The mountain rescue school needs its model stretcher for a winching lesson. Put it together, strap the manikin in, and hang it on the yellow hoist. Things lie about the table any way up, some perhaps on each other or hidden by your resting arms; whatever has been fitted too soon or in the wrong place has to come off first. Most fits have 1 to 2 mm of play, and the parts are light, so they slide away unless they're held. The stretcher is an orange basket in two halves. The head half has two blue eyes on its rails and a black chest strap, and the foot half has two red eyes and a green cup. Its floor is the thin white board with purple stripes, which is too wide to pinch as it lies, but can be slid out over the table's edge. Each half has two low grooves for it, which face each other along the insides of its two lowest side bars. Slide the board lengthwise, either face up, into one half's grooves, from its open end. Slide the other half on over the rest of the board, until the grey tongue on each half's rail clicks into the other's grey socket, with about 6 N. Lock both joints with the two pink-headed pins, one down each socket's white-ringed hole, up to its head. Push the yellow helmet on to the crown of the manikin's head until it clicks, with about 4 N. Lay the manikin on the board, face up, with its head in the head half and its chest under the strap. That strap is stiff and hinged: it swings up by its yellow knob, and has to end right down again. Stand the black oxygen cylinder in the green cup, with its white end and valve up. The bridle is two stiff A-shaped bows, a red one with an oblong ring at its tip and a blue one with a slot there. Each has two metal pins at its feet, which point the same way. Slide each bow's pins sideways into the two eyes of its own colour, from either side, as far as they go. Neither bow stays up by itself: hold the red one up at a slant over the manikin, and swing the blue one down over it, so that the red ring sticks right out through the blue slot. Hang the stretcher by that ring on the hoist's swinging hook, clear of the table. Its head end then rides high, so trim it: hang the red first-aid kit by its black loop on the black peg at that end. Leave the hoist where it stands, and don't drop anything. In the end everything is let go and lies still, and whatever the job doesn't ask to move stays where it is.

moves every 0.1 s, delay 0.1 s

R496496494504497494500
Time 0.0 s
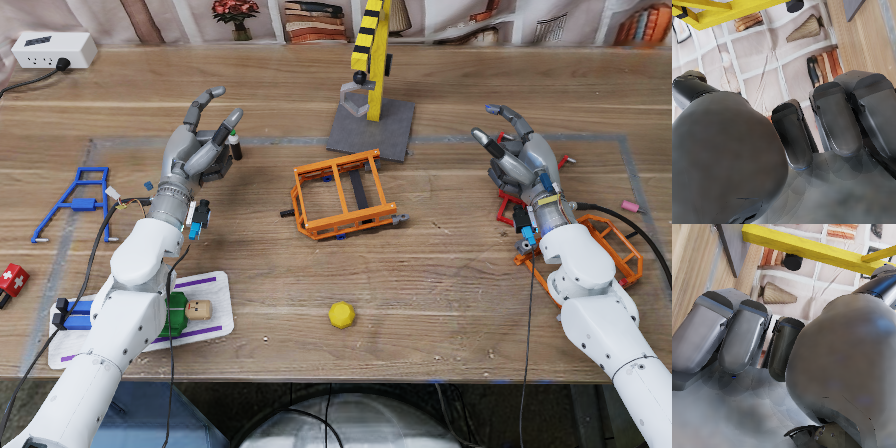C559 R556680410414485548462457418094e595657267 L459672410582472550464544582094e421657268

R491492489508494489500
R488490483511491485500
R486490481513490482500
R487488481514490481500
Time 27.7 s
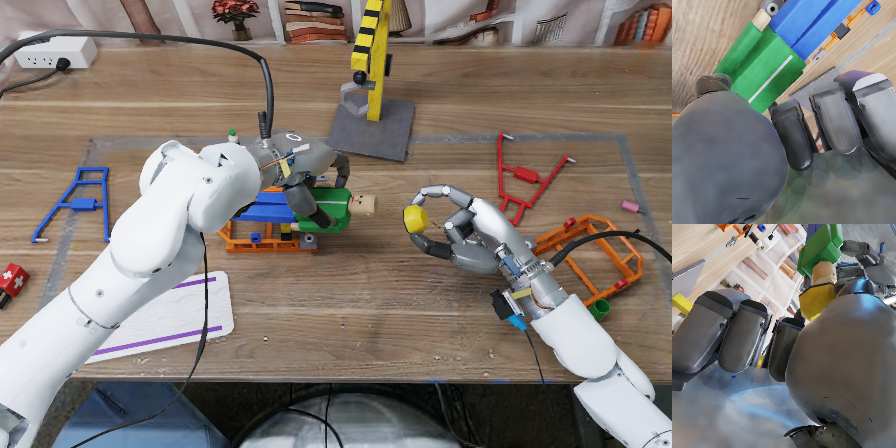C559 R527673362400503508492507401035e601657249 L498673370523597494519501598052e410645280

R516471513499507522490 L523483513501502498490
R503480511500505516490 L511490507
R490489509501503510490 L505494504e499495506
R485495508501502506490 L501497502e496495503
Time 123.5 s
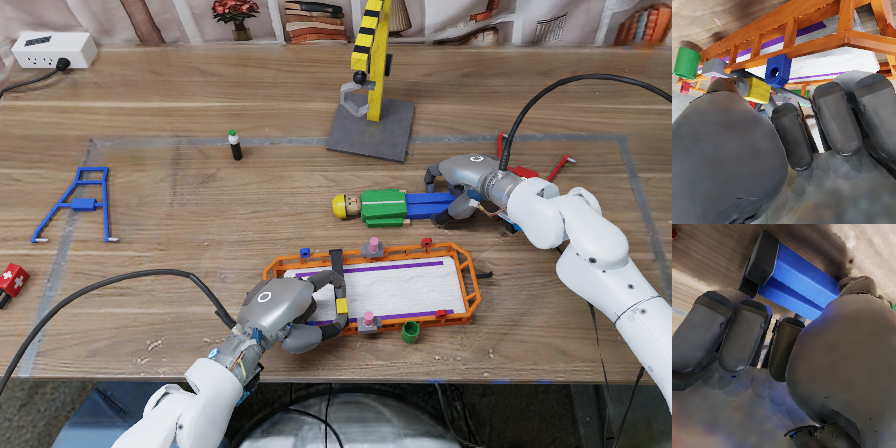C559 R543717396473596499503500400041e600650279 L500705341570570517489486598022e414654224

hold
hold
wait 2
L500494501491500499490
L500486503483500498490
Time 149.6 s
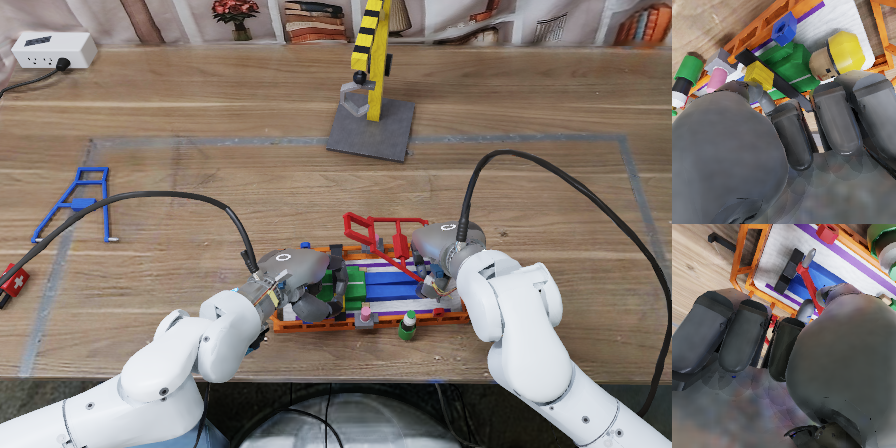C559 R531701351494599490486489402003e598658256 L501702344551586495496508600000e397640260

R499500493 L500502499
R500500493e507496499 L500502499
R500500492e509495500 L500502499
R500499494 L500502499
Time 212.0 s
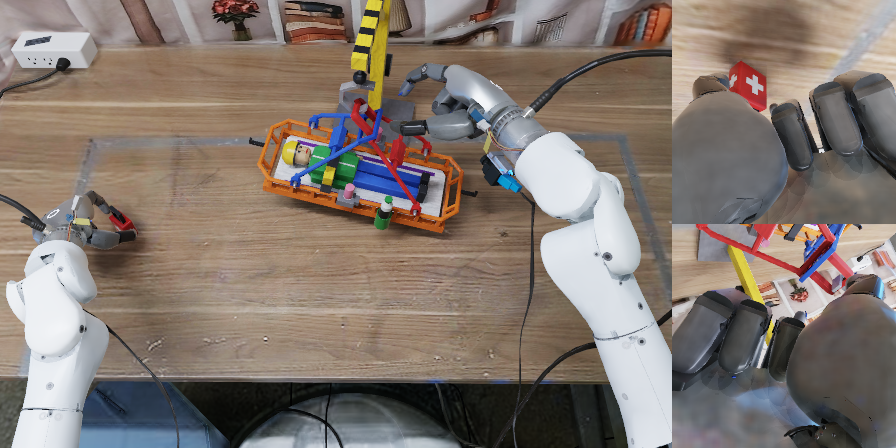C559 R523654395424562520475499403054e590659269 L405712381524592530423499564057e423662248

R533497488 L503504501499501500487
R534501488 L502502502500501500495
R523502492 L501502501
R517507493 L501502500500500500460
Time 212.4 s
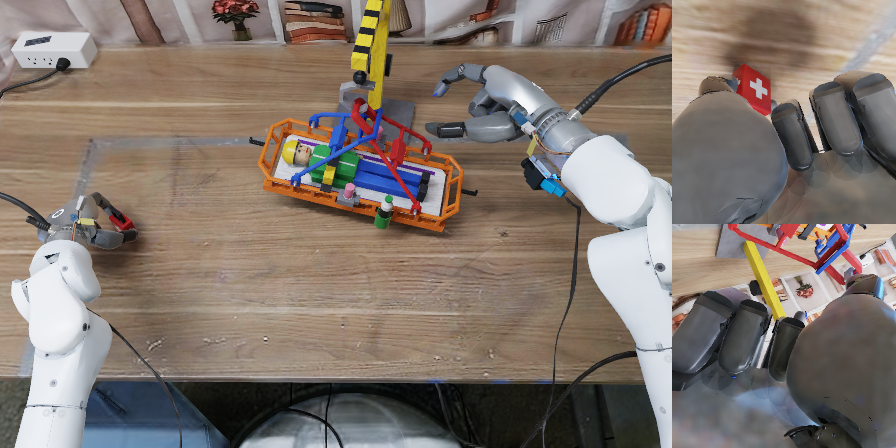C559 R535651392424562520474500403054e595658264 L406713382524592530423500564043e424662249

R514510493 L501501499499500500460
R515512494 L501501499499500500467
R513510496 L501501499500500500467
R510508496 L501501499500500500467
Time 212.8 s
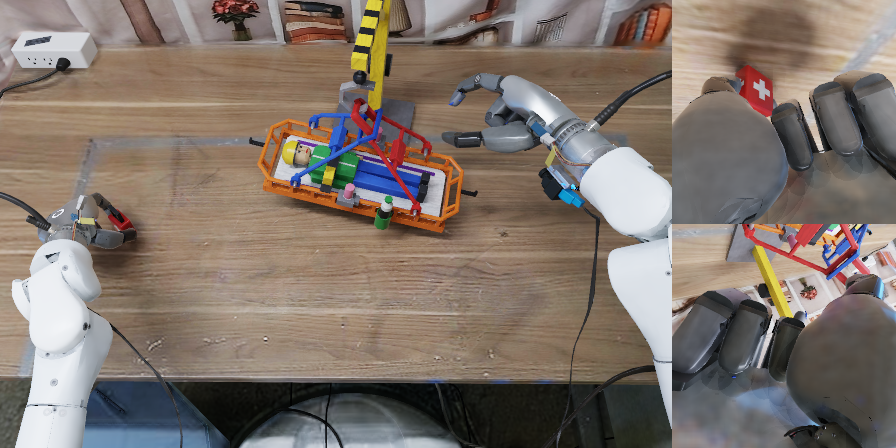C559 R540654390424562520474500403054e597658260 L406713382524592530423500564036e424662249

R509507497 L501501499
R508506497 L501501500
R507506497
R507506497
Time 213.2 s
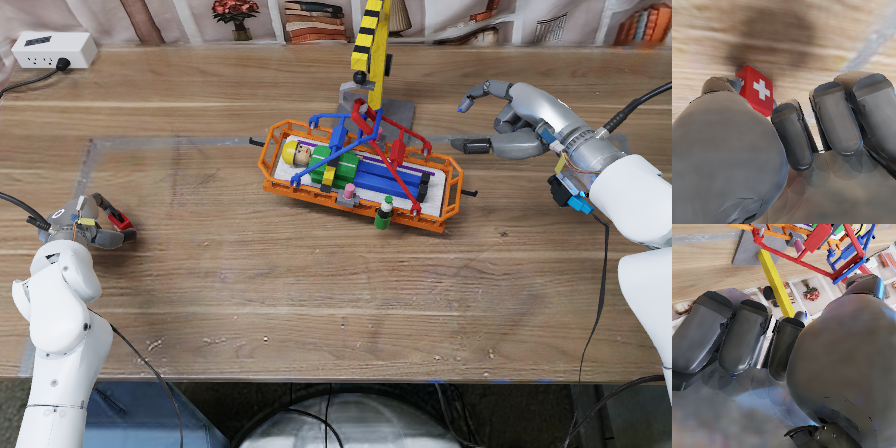C559 R543656388424562520474500403054e598658258 L406713382524592530423500564036e424662249

R506505498
R504504499
R502502499
hold
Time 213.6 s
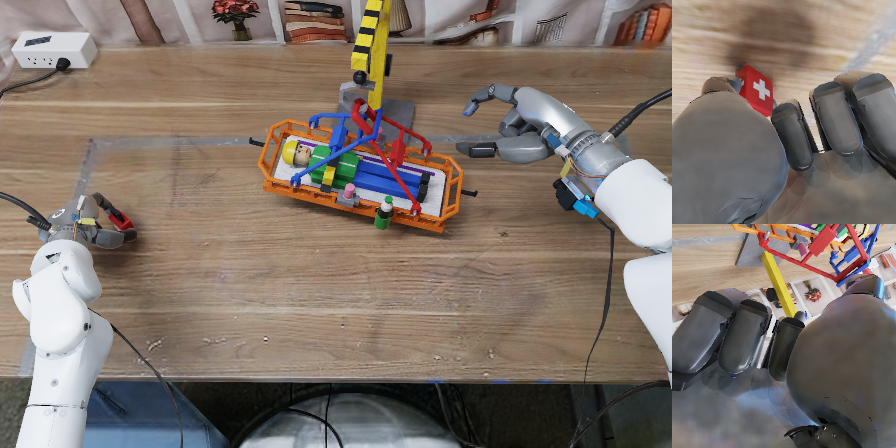C559 R545657388424562520474500403054e599658256 L406713382524592530423500564036e424662249

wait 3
L500489499
L500477499
L510471510501507501490
L520471520502514502490
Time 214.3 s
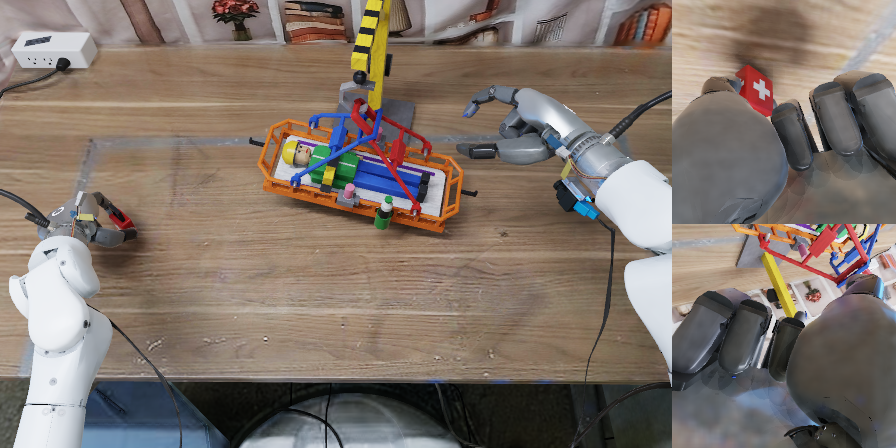C559 R545657388424562520474499403054e599658256 L408710382526593528424502565036e423661250

L533476528501521501490
L538482532501524501490
L539484535501525501490
L539485535501524501490
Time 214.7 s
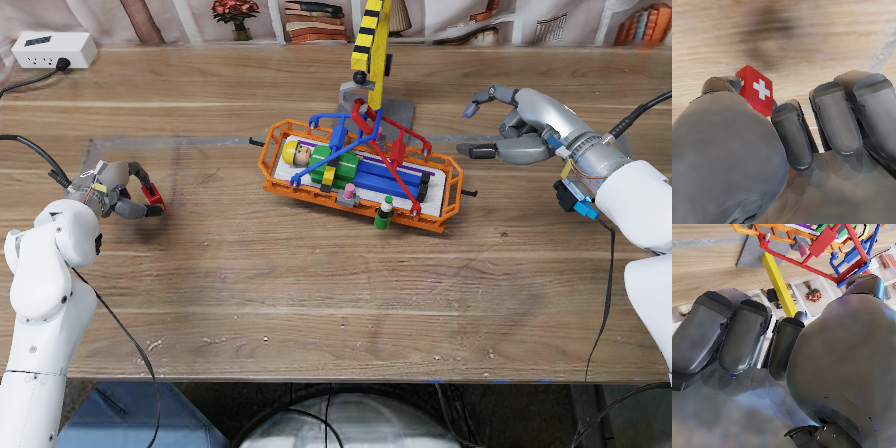C559 R545657388424562520474499403054e599658256 L423704391533593518447502585036e417657258

L538484536501524501490
L539483536501524501490
L538482537501524500490
L539481538502524500490
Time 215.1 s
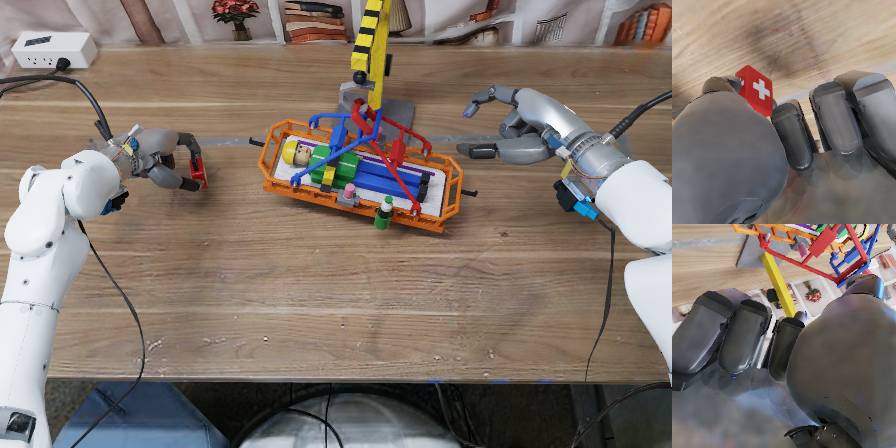C559 R545657388424562520474499403054e599658256 L440701403538593505480503598036e415650276

L532484529502516500490
L528486519502509500490
L522492507501504500490
L516496502
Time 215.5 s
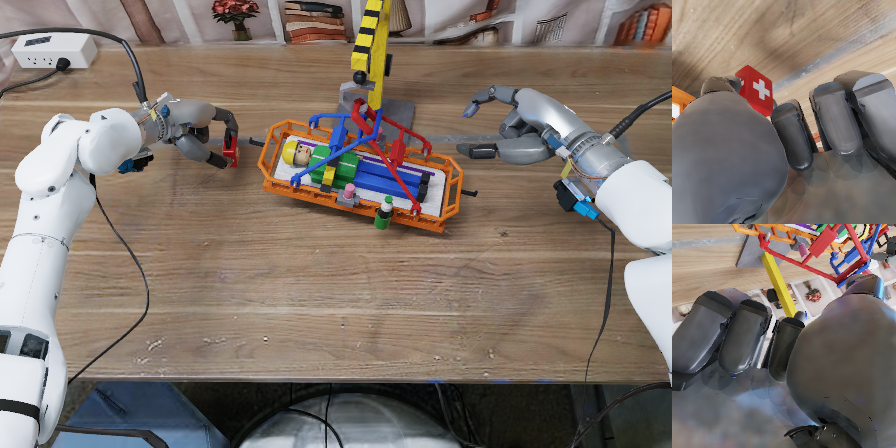C559 R545657388424562520474499403054e599658256 L453698411538593497500503600036e418642292

L507497501
L503497500
L500497501
L500496502
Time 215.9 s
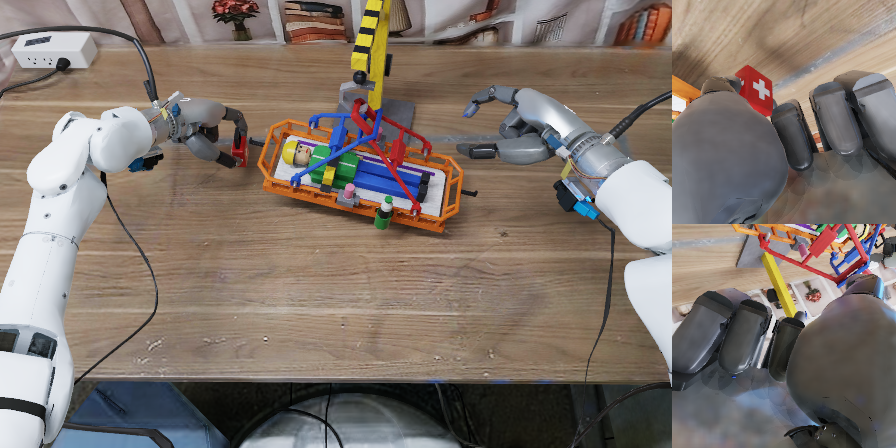C559 R545657388424562520474499403054e599658256 L456698411538593497501503600036e419642292

L500496502
L500497502
L499497502
L499498501
hold
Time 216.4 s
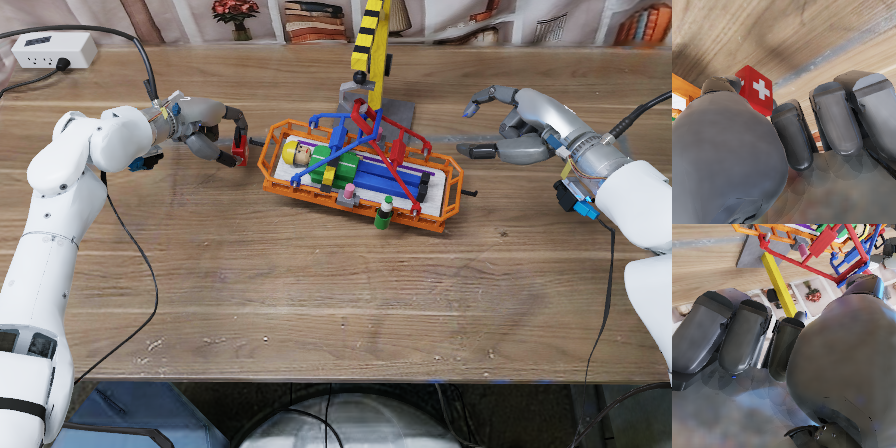C559 R545657388424562520474499403054e599658256 L456697411538593498501502600036e419642292

hold
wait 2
L503500499502499499490
L506501498503498498490
L508504496
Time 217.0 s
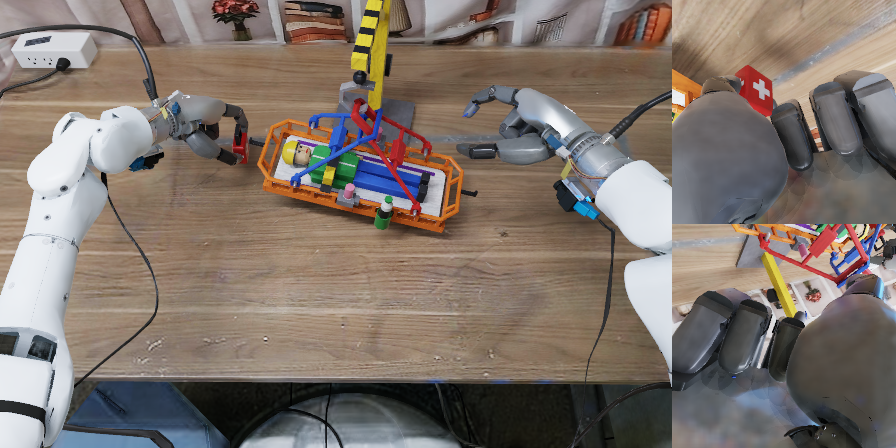C559 R545657388424562520474499403054e599658256 L456696412539592500500500600036e419643292

L509504496
L511502497
L511502497
L510503497
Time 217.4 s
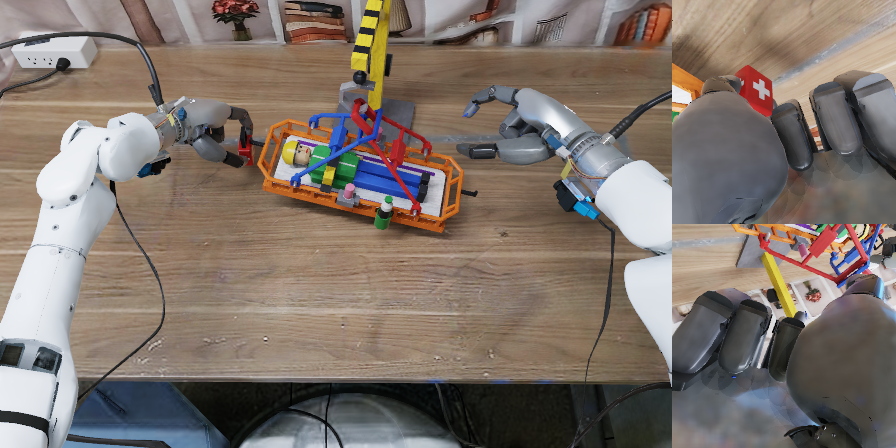C559 R545657388424562520474499403054e599658256 L459697411539592502499499600036e420645289

L510503497
L508502497
L509502497
L509503497
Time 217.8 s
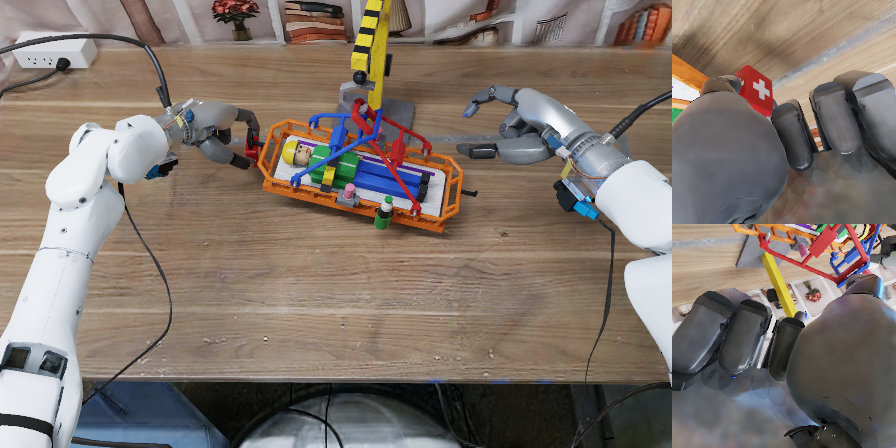C559 R545657388424562520474499403054e599658256 L461697410539592502499499600036e421646289

L508503497
L505502498
L502502499
L502501499
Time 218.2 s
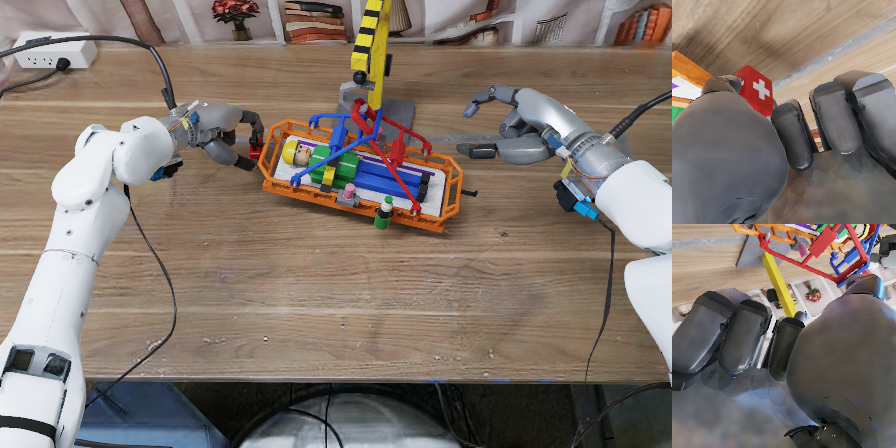C559 R545657388424562520474499403054e599658256 L463698410539592501499499600036e421647288

L502501499
L502501499
L502501499
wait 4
L500503500
L500506500
L501508500501500500490
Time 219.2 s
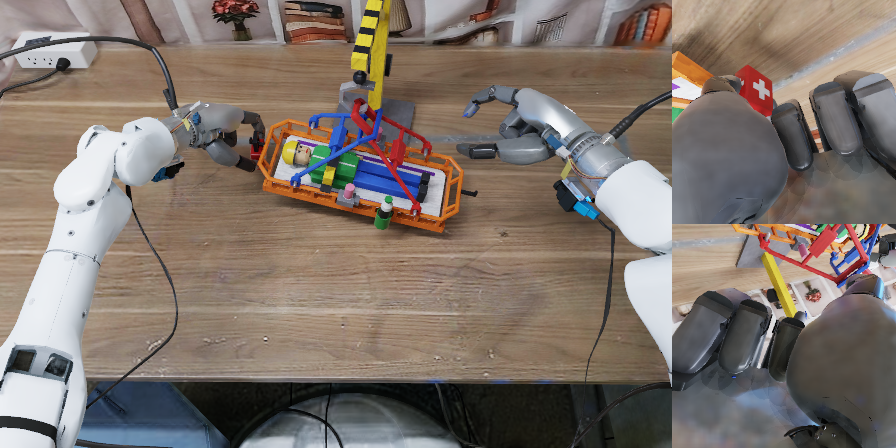C559 R545657388424562520474499403054e599658256 L464698410539592501499499600036e421647288

L501508500
L503508499
L504508499
L505507499
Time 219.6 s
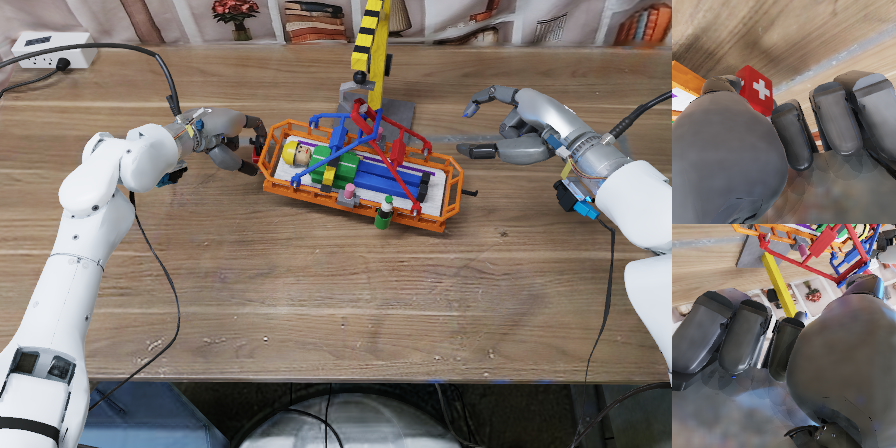C559 R545657388424562520474499403054e599658256 L464701410539592502499498600036e422648288

L504507498
L503506498
L503506499
L504506499
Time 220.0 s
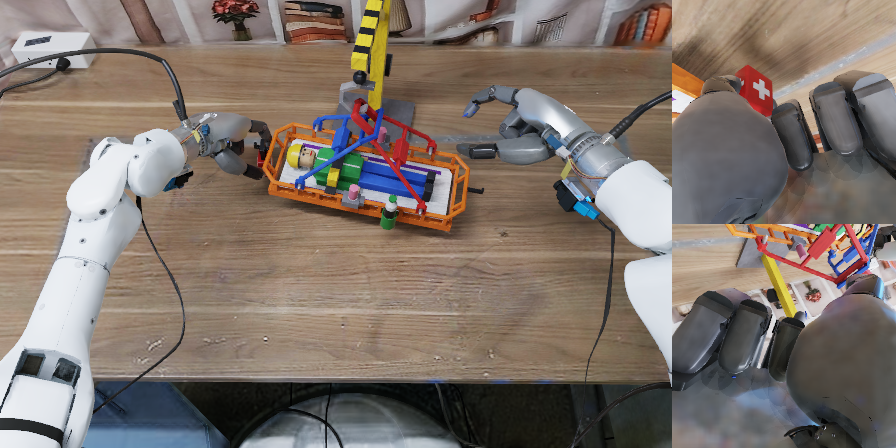C559 R545657388424562520474499403054e599658256 L466703409539592502499498600036e423648288

L504506499
L502504499
L500503499
L499502500
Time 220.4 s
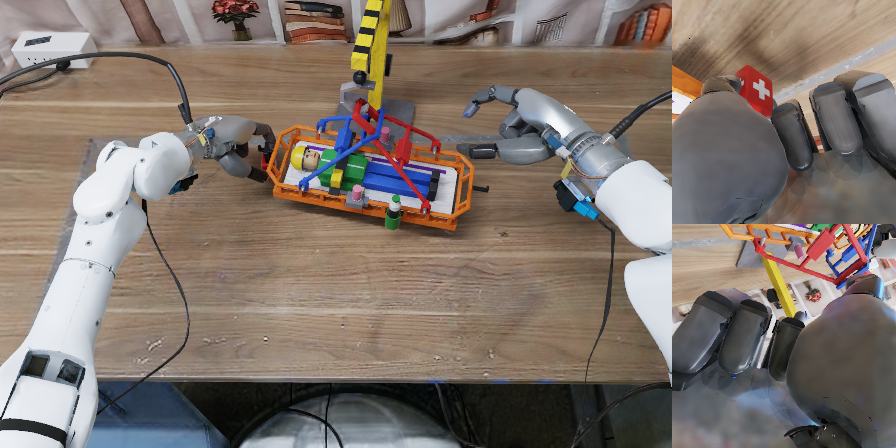C559 R545657388424562520474499403054e599658256 L468705409539592502499498600036e424649288

hold
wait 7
L500499500500499499521
L500499500500499499521
L500499500500500500518
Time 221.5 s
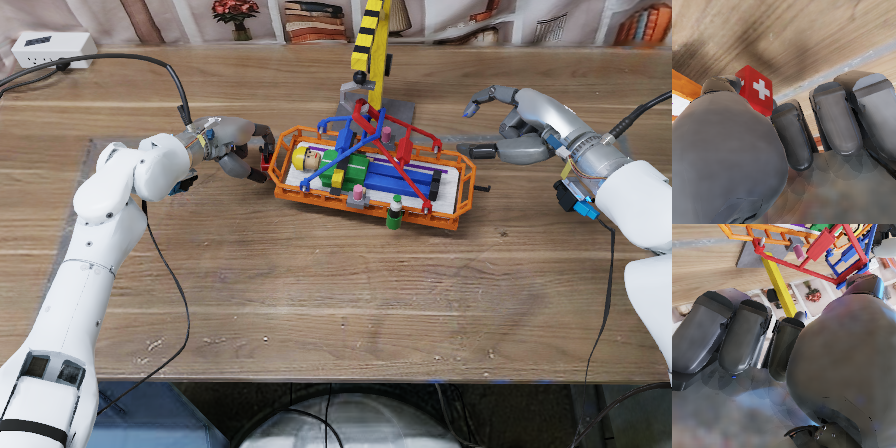C559 R545657388424562520474499403054e599658256 L467705409539592502498499600042e424649288

hold
hold
hold
hold
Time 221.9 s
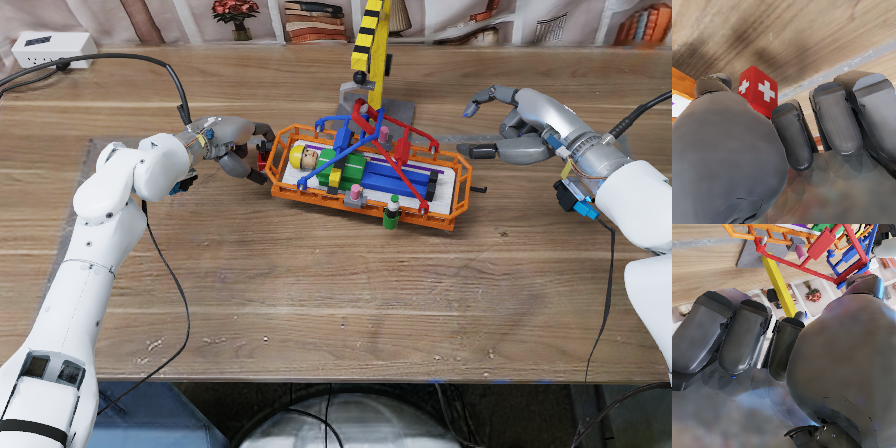C559 R545657388424562520474499403054e599658256 L467705409539592502498498600052e424649288

L491500502
L482499504
L472496506
L469492506
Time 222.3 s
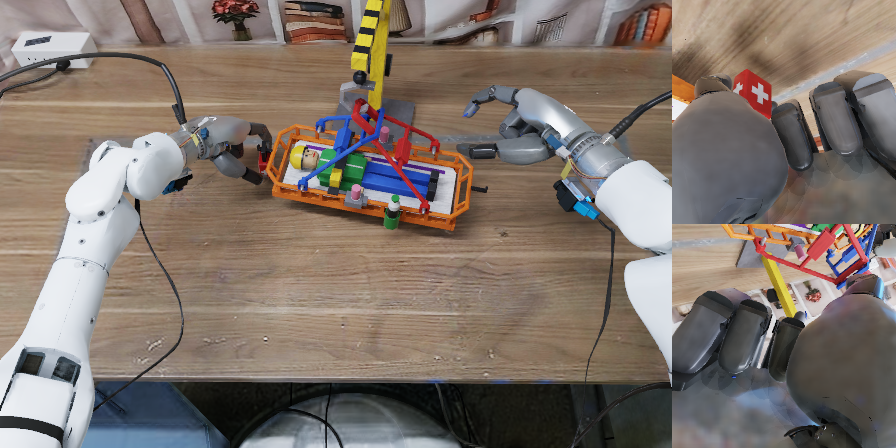C559 R545657388424562520474499403054e599658256 L464705409540592501499499600052e422647288

L465483500
L461475495
L458471493
L459472492
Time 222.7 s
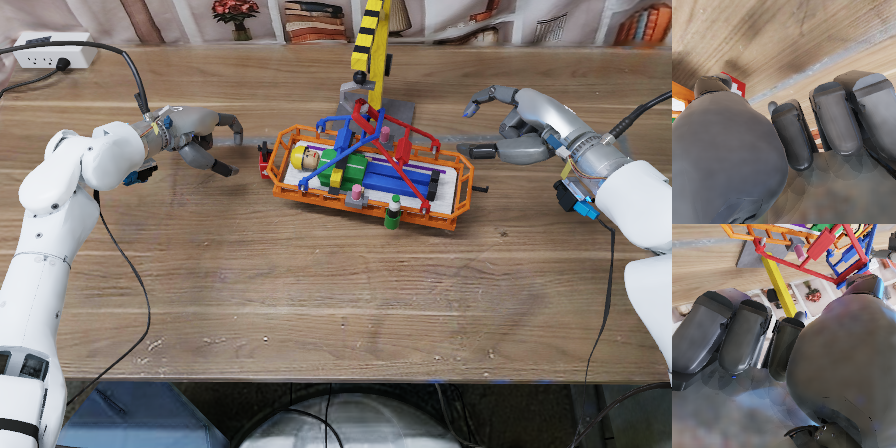C559 R545657388424562520474499403054e599658256 L452697408540592501499499600052e416645287

L459473492
L460472492
L474483496
L488494499
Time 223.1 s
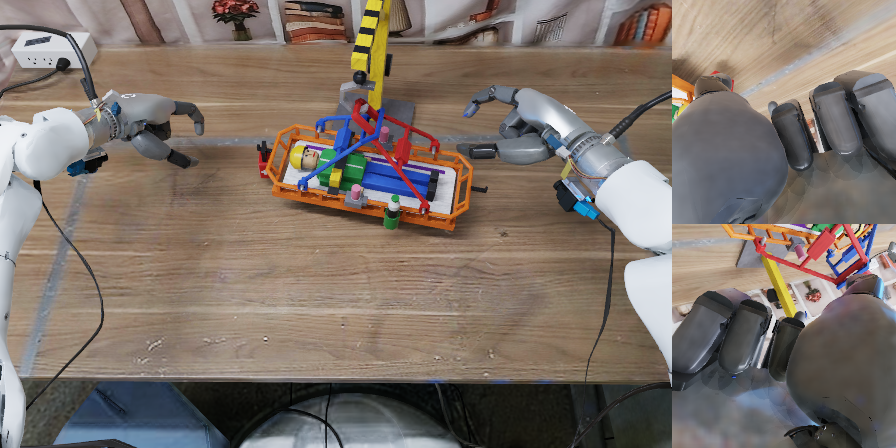C559 R545657388424562520474499403054e599658256 L438687405540592502499499600052e409641284

hold
hold
hold
hold
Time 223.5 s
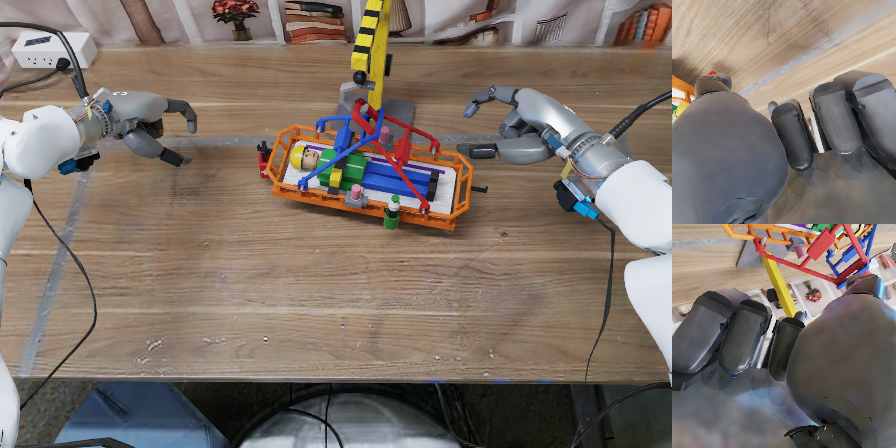C559 R545657388424562520474499403054e599658256 L436686405540592502499498600052e408641284

hold
hold
hold
hold
